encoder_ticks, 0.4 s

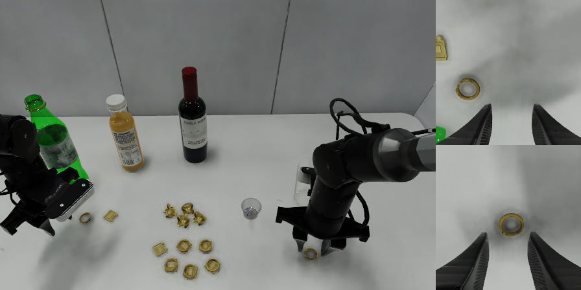R joints 23 107 -54 -1 44 37, 280 -196 38, -1 0 -100, -26 -96 0, 32. L joints -5 108 -60 0 45 113, 321 277 44, -1 1 -100, -88 47 2, 34. Camera -8 -31 561, 72 1 -69, 1 -100 0
2311,3269,1435,2037,2551,2465,32,1989,3276,1369,2053,2556,3329,34

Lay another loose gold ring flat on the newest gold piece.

2309,3271,1438,2032,2548,2455,33,1989,3276,1369,2053,2556,3329,34
